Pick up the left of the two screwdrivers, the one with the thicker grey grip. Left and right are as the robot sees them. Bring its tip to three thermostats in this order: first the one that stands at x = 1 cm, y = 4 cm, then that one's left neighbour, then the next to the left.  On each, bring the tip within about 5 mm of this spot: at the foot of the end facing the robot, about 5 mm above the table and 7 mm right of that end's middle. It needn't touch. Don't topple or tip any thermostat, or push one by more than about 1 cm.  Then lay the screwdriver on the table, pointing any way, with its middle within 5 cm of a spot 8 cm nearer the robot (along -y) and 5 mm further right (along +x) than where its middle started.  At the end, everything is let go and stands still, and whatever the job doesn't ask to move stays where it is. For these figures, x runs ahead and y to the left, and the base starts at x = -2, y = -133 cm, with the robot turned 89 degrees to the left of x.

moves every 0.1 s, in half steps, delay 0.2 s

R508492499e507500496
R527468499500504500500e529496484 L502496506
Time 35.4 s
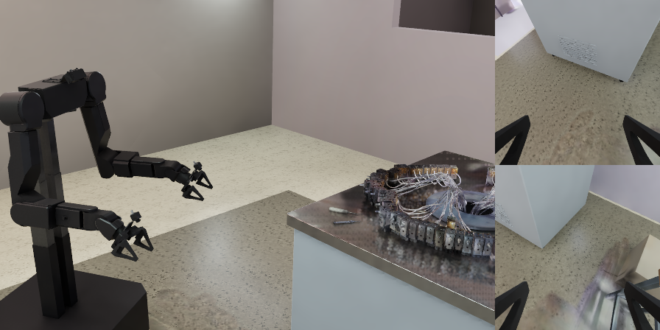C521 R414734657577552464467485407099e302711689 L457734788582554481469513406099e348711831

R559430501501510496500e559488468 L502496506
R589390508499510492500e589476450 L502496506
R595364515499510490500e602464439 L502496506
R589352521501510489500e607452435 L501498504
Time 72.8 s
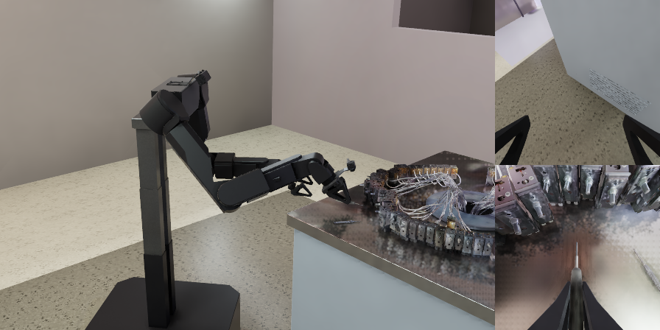C521 R584694679569571486479502402012e482682659 L570734800584554495486513402099e454711824

R438510489495498493490
R438504493496498488490
R438508493497498490490
R448516489497500494490
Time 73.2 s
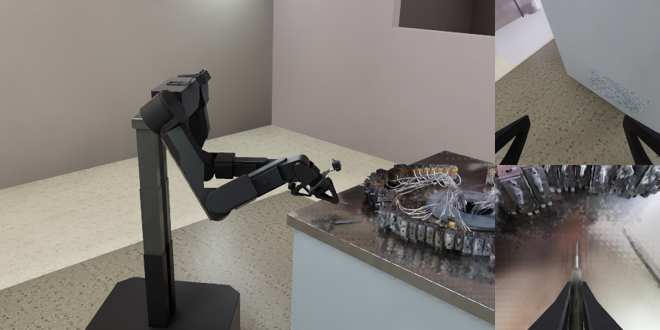C521 R574695679573567486481501402012e474687656 L570734800584554495486513402099e454711824

R460506490497502492490
R464506489499502492490
R474506490
R478510489
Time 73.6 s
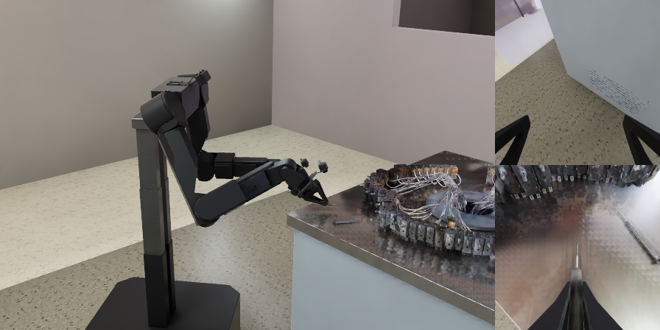C521 R566697679576563486481501402012e466691654 L570734800584554495486513402099e454711824

R480506489498502498490
R476510489
R480516489
R488516488
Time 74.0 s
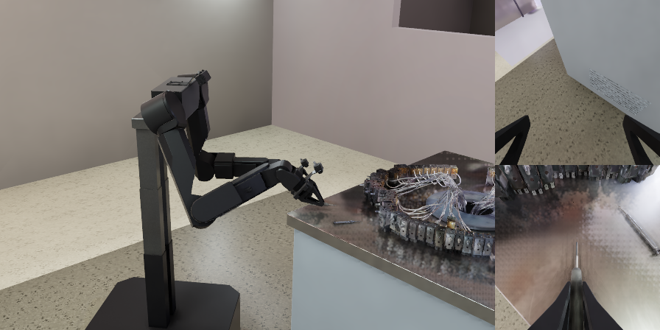C521 R564698680577563486482501402012e463692654 L570734800584554495486513402099e454711824

R490512487
R490514487
R492514487
R492514487
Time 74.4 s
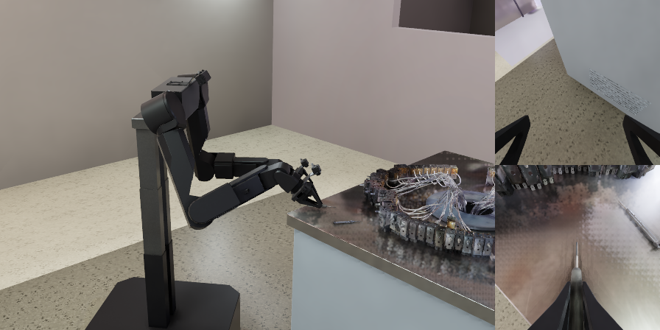C521 R563699679577562486482501402012e462693654 L570734800584554495486513402099e454711824

R492512489
R490514489
R490514489
R492512489
R492510489
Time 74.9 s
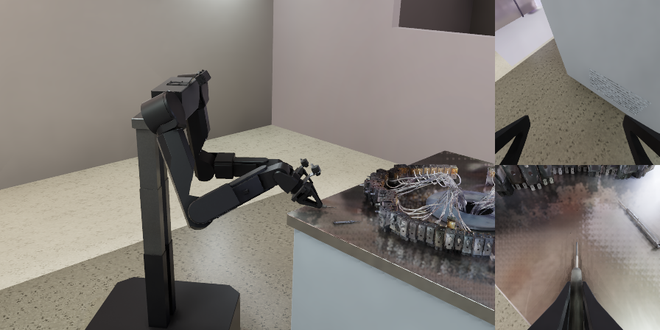C521 R563700679577562486482501402012e462693654 L570734800584554495486513402099e454711824

R492510489
R494508489
R497504490
R499500492
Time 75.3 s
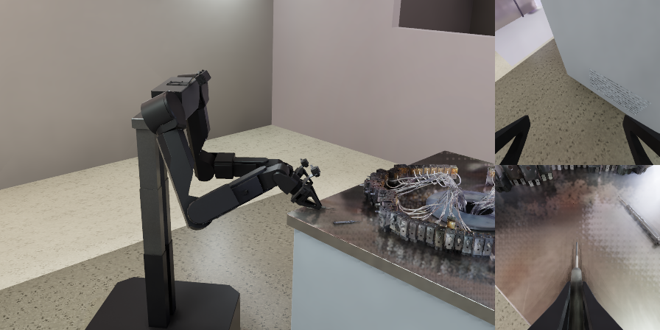C521 R563701679577562486481501402012e461693654 L570734800584554495486513402099e454711824

R499502496
hold
hold
R500502500500500498532
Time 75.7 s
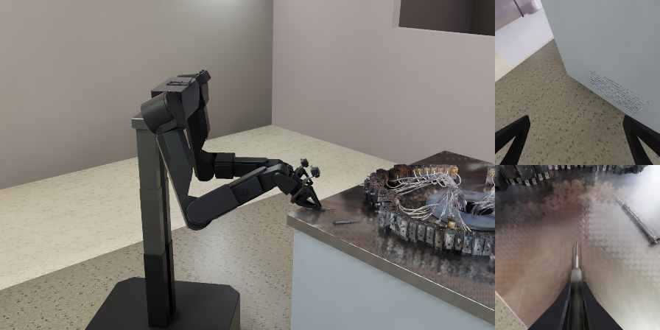C521 R562701678577562485481501402012e460693653 L570734800584554495486513402099e454711824

R500502500500500498532
R498502500500500500525
R500500500500500500506
hold
hold
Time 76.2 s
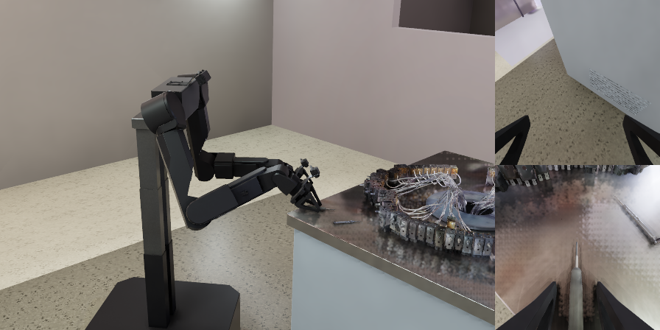C521 R563701678577562485481501402041e460693653 L570734800584554495486513402099e454711824

hold
R496482501
R494464501
R490434503500500498540
R491410509499498494540
R492398517501496490540
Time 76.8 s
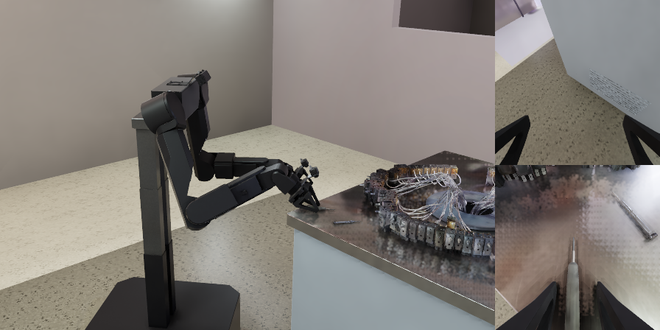C521 R559697677574565484479500402065e461692652 L570734800584554495486513402099e454711824

R486412516499496492525
R492446515499496492513
R501468510499496492500
R503488510
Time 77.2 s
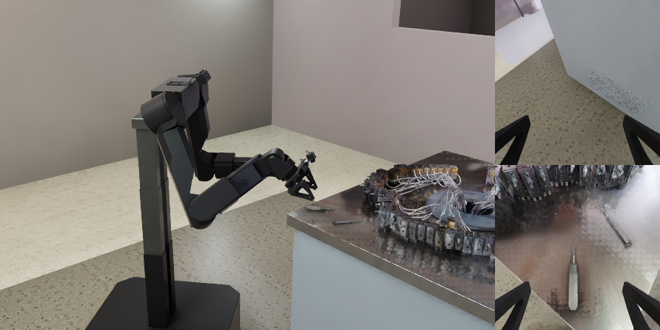C521 R557685678576563484479500402098e463690650 L570734800584554495486513402099e454711824

R503488508
R503488508
R503488508
R503490508
R501494506
R501498506
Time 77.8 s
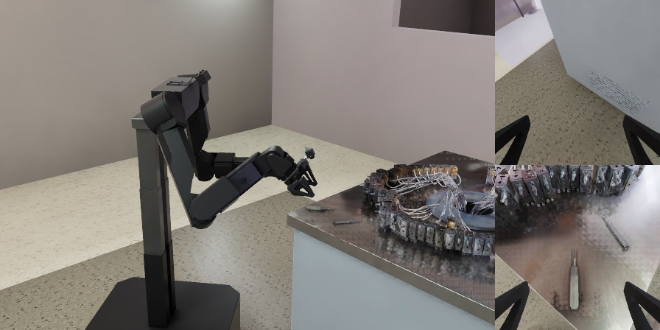C521 R557683678577562484480500402098e464689650 L570734800584554495486513402099e454711824

hold
hold
hold
hold
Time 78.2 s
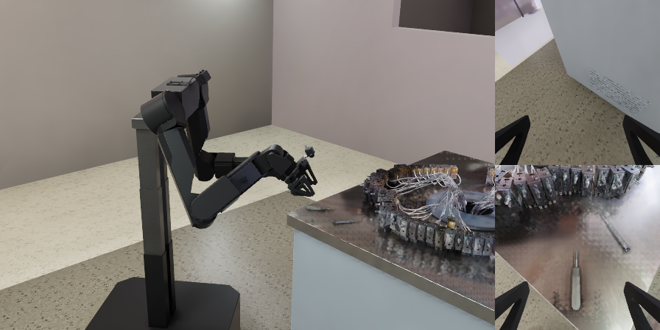C521 R558683679577562485480500402098e464689650 L570734800584554495486513402099e454711824

hold
hold
hold
hold
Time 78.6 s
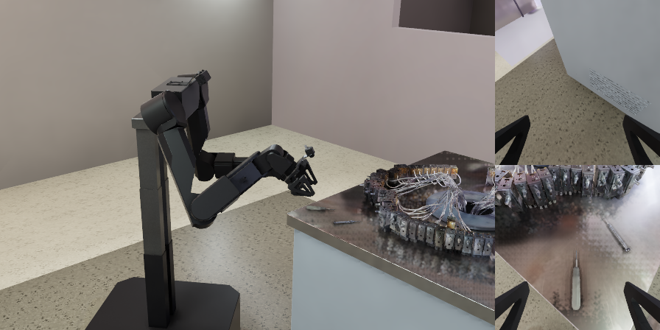C521 R558683679577562485480500402098e464689650 L570734800584554495486513402099e454711824

hold
hold
hold
hold
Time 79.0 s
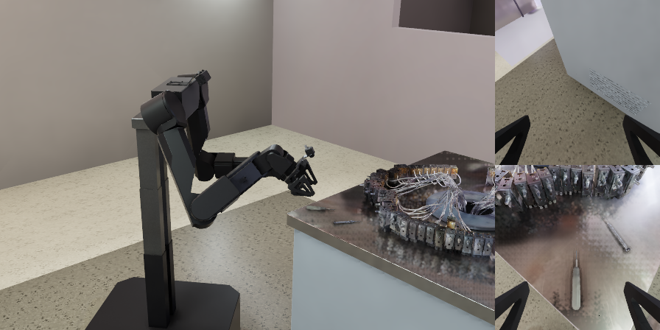C521 R558683679577562485480500402098e464689650 L570734800584554495486513402099e454711824

hold
hold
hold
hold
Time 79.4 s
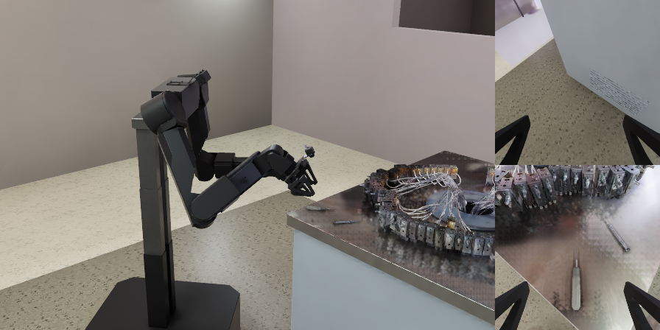C521 R558683679577562485480500402098e464689650 L570734800584554495486513402099e454711824

done
